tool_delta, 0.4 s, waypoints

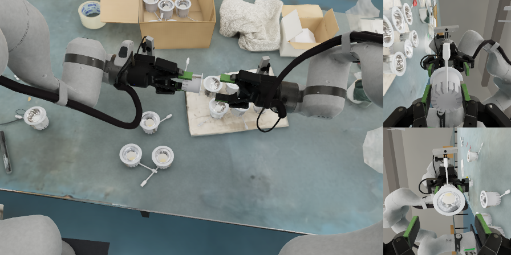R 124 699 484, -99 0 13, 0 100 0, 85. L 41 703 503, 99 2 -13, 2 -100 -1, 47. Camera 888, 7 89 45, 100 -7 0

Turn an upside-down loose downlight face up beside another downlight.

R500500500500500500501 L491504500499501499460
